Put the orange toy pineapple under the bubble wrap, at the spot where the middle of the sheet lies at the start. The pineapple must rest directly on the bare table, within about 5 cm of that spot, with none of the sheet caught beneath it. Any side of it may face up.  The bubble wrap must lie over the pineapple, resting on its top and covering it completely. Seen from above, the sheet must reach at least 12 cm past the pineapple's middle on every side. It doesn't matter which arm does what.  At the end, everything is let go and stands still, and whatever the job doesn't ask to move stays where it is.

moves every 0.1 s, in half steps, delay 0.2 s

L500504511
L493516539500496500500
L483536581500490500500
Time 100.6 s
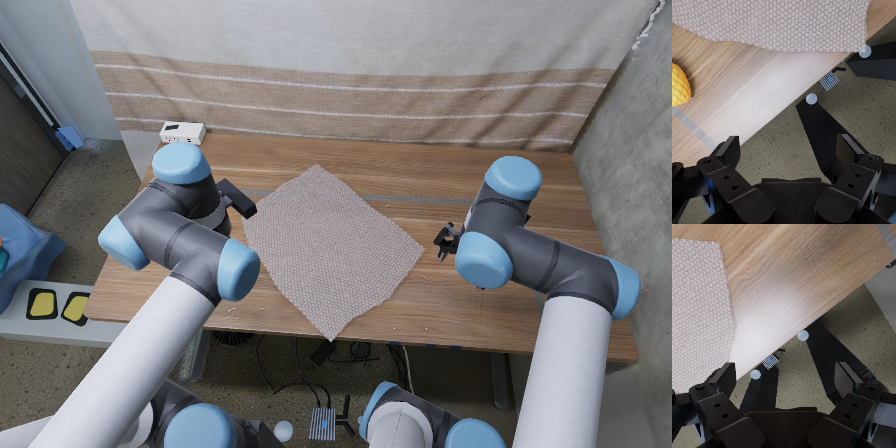C555 R561687349498600500573501431085 L440685355502600499571498430085

L463562629501482502500
L436594673501476502500
L403628704501472502500
L414610664501478502500
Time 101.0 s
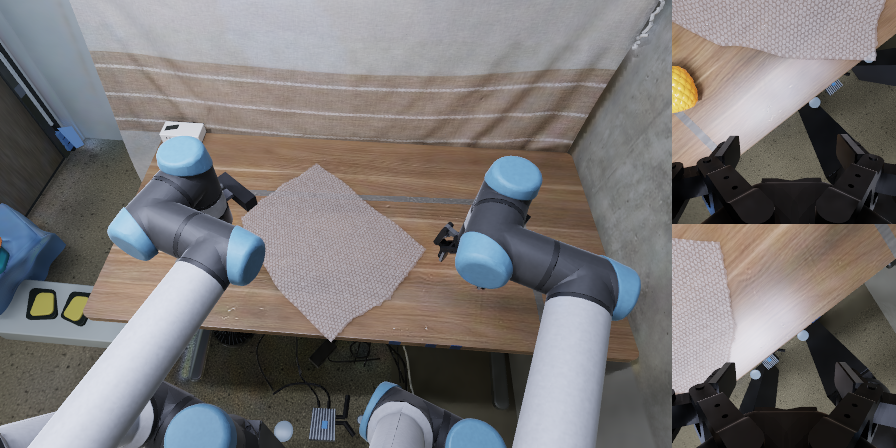C555 R561687349498600500573501431085 L439689364501600499574499433085

L385634668501476502500
L359656661501474502500
L381630623501480502500
L360648618501478502500
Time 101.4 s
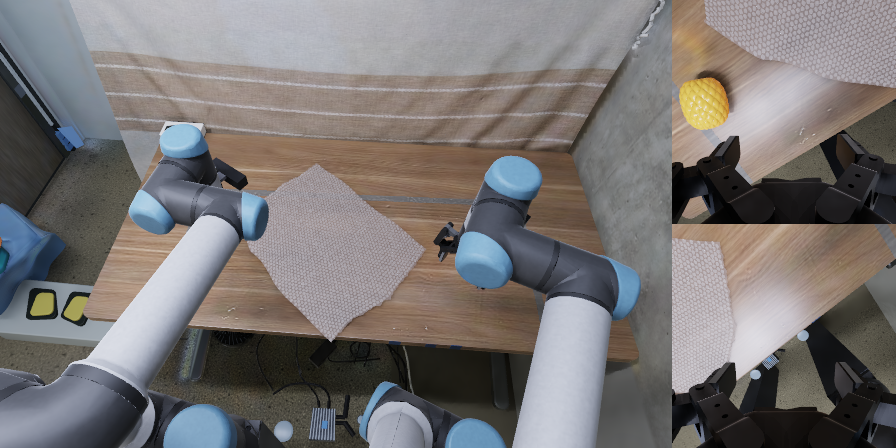C555 R561687349498600500573501431085 L428703386501600500580499441085

L351654600499478503500
L353652587498480501500
L374628564498484501500
L410590540500488500500
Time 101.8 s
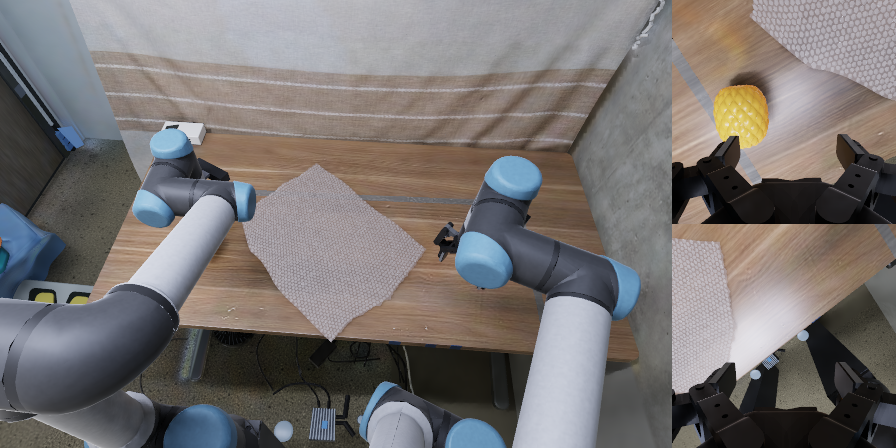C555 R561687349498600500573501431085 L413720401500600500586500448085

L444556521500494500500
L469530509
L484516504
L492508501
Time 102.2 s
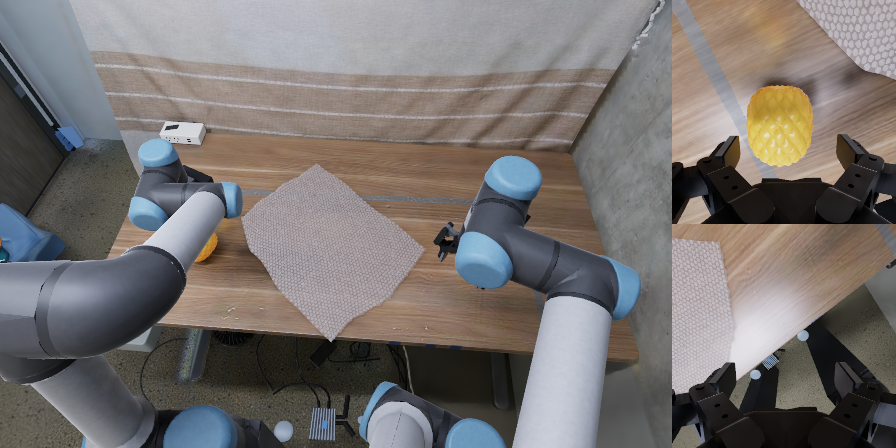C555 R561687349498600500573501431085 L401732407500600500588500453085

L496506500
L497504499
hold
hold
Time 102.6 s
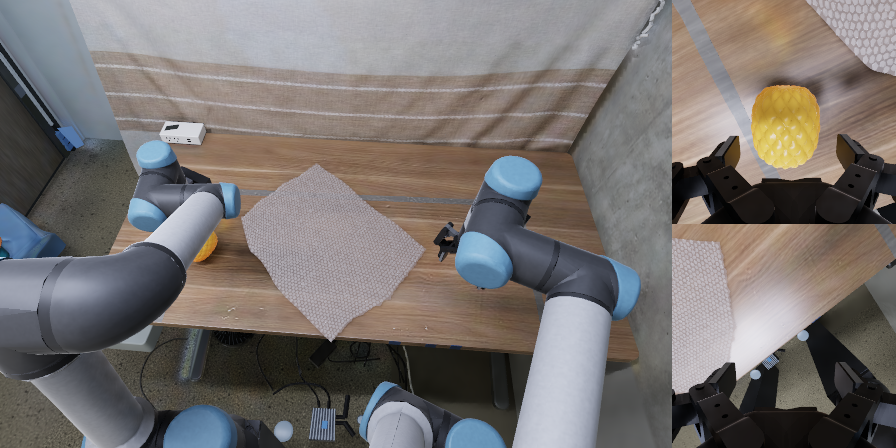C555 R561687349498600500573501431085 L399734408500600500588500453085

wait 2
L499512498
L499524498
L499528498
L499536498
L499540498
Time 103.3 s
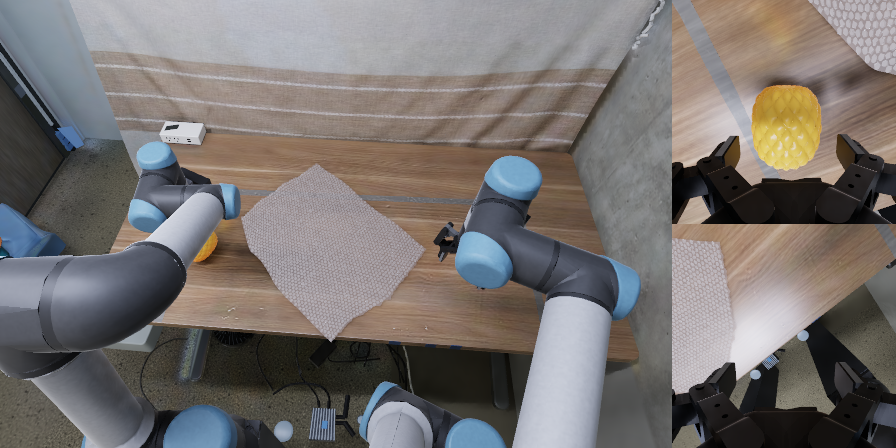C555 R561687349498600500573501431085 L399735408500600500588500453085

L499538498
L499540498
L497542499
L497538499
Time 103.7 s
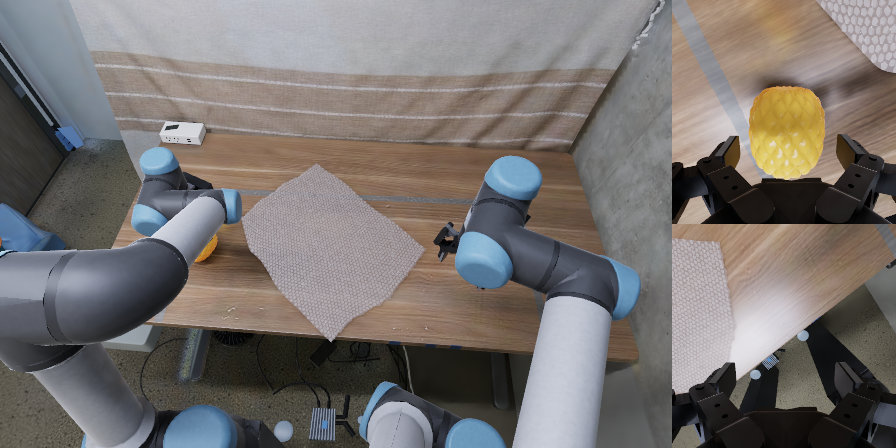C555 R561687349498600500573501431085 L399739408500600500588500453085

L499542498
L499544498
L499538498
L499534498
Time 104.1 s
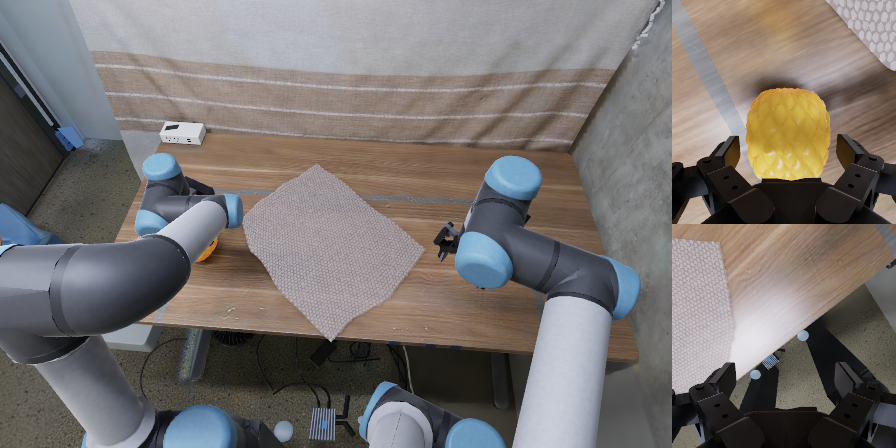C555 R561687349498600500573501431085 L399744408500600500588500453085

L499526498
L499518498
L499512498
L499508498
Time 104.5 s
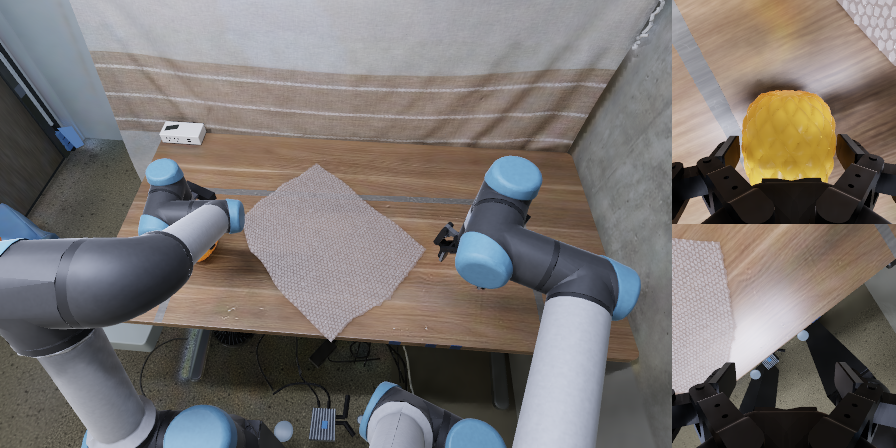C555 R561687349498600500573501431085 L399748408500600500588500453085

L499504498
hold
hold
L500500500500500500460
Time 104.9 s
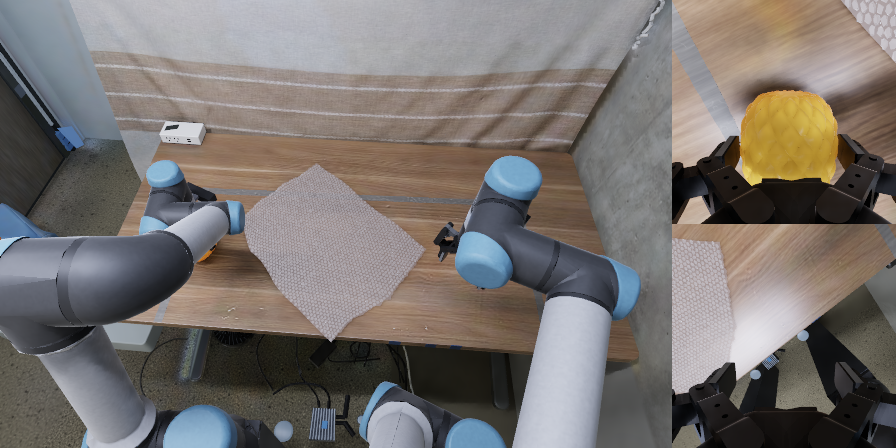C555 R561687349498600500573501431085 L399749408500600500588500453085

L500500500500500500460
L500500500500500500460
hold
L500500500500500500460
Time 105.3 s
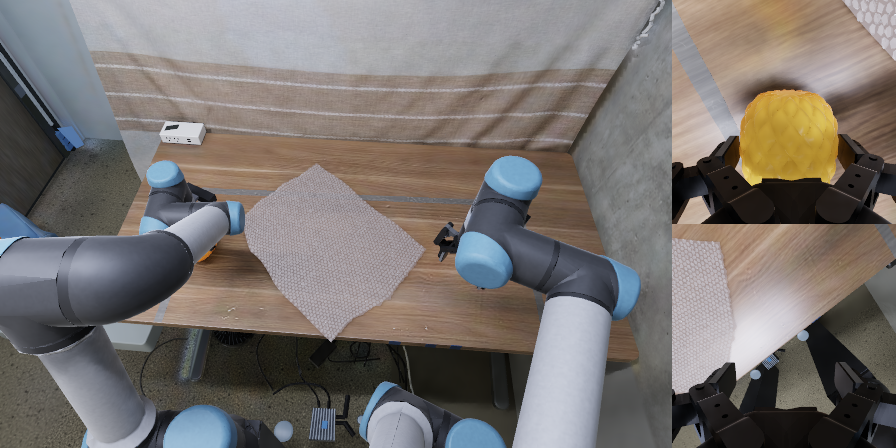C555 R561687349498600500573501431085 L399749407500600500588500453080

L500500500500500500460
L500500500500500500460
L500500500500500500460
hold
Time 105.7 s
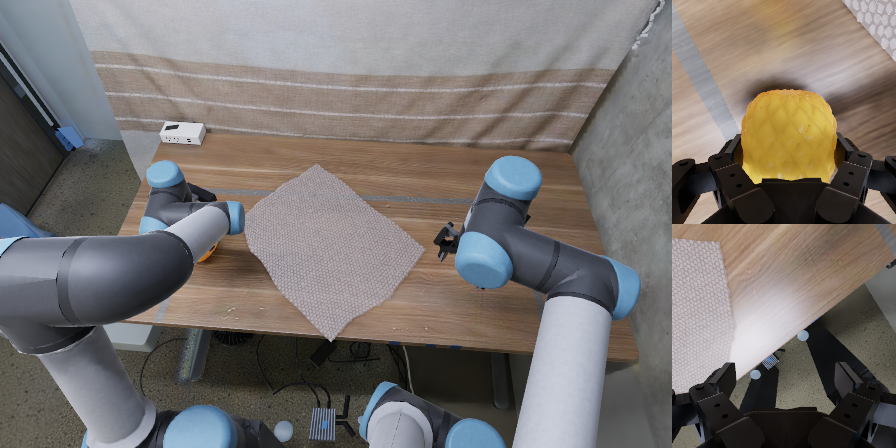C555 R561687349498600500573501431085 L399749407500600500588500453073

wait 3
L500488500
L500476500
L500464500
L500454500
L501448502
L501444502
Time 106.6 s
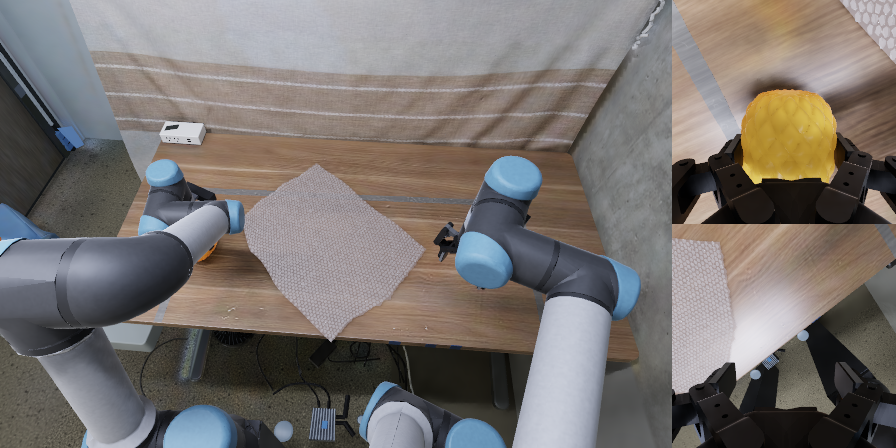C555 R561687349498600500573501431085 L399748407500600500588500453073

L501444502
L501442504
L501442504
L501442504
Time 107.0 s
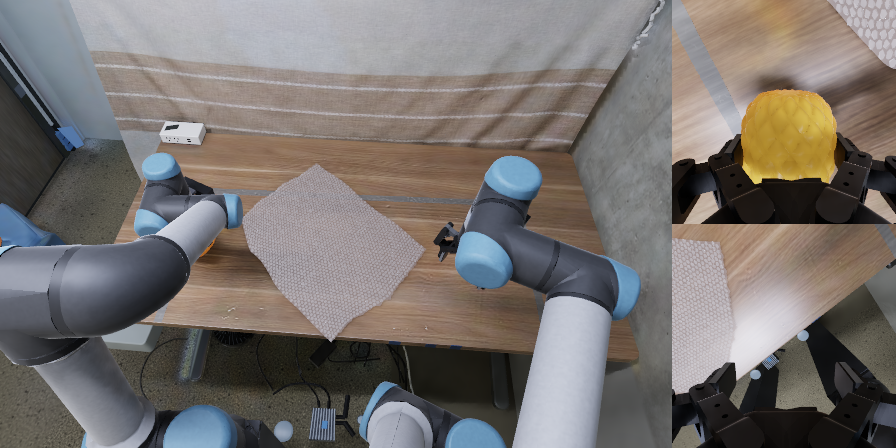C555 R561687349498600500573501431085 L399742407500600500588500453073

L501442504
L501442504
L501442502
L501442502
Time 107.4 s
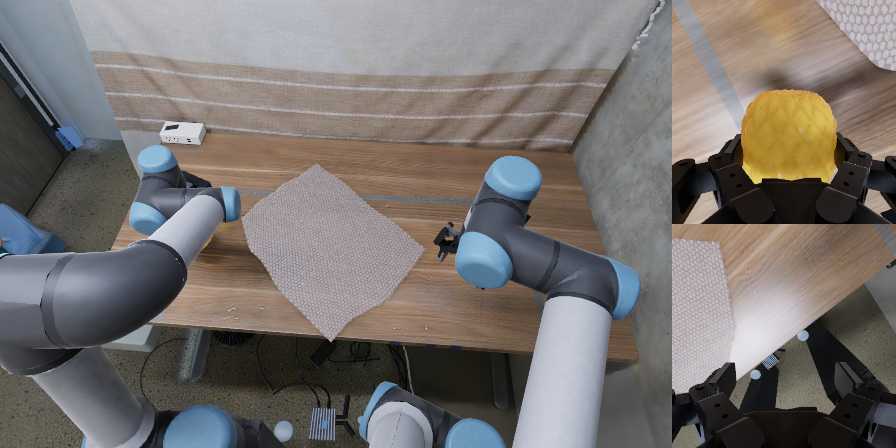C555 R561687349498600500573501431085 L399736407500600500588500453073

L501446502
L501446502
L501446504
L501444504
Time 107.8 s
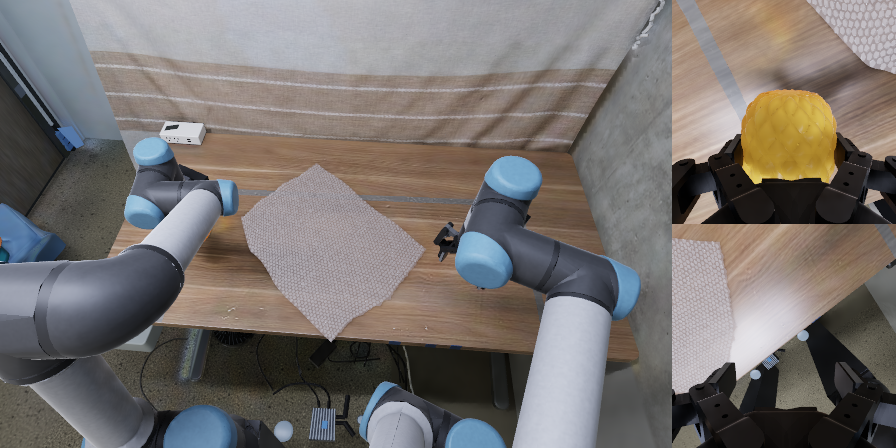C555 R561687349498600500573501431085 L399730407500600500588500453073

L501444504
L501442502
L501442502
L501442502
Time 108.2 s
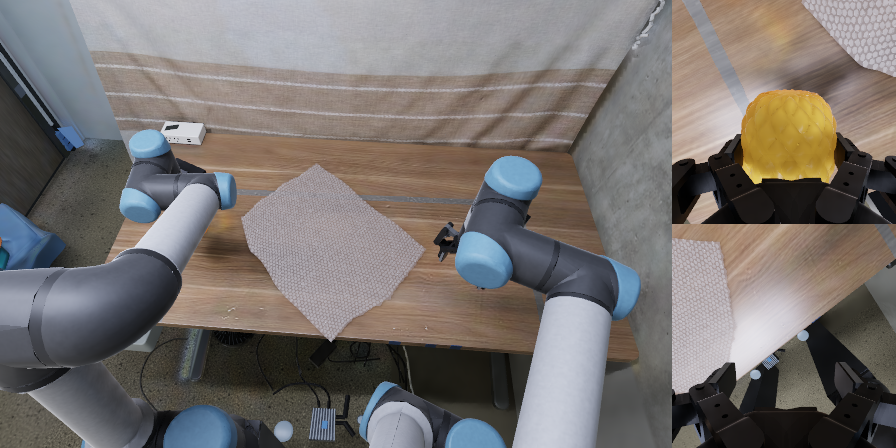C555 R561687349498600500573501431085 L399725407500600500588500453073

L501448502
L501448502
L501446502
L501444502
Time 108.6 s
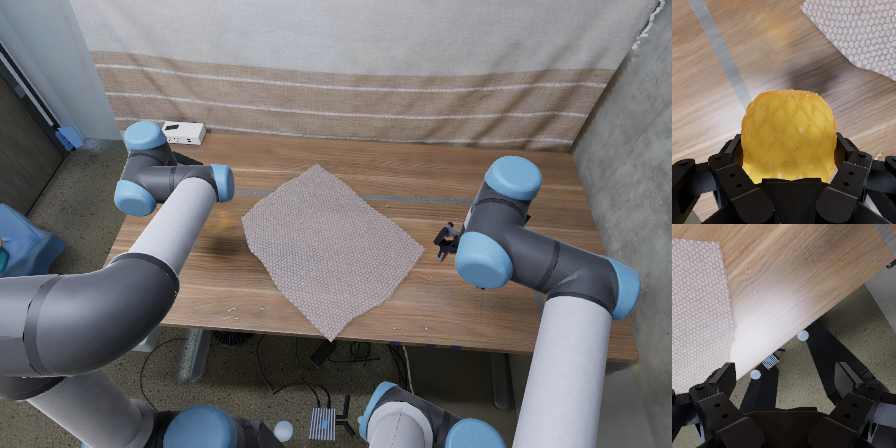C555 R561687349498600500573501431085 L399719407500600500588500453073

L501442502
L501442502
L501442502
L501446502
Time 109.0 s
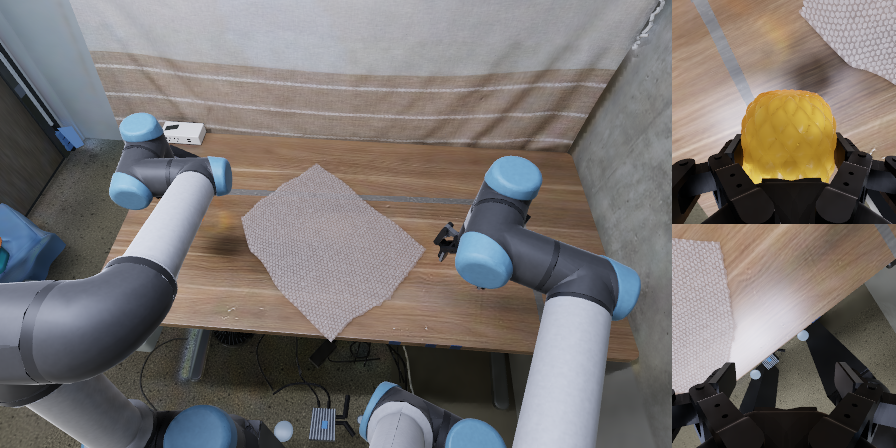C555 R561687349498600500573501431085 L399714407500600500588500453073

L501444502
L500444500
L500442500
L500450500
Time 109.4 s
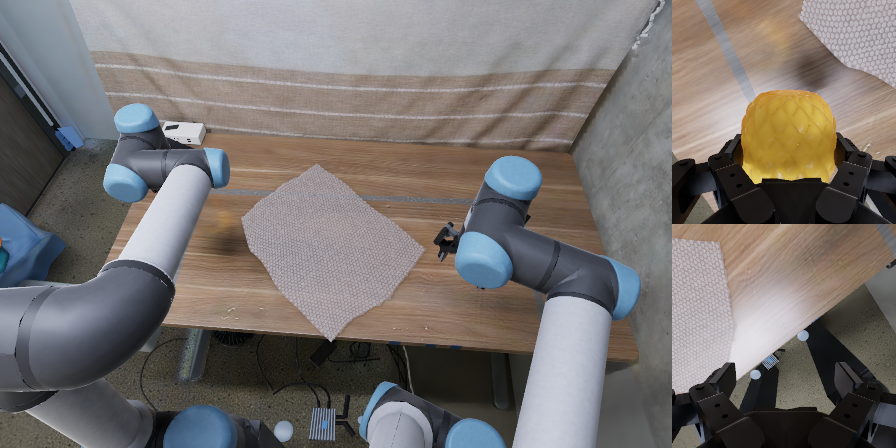C555 R561687349498600500573501431085 L399708407500600500588500453073

L500462500
L500472500
L501482502
L501486502
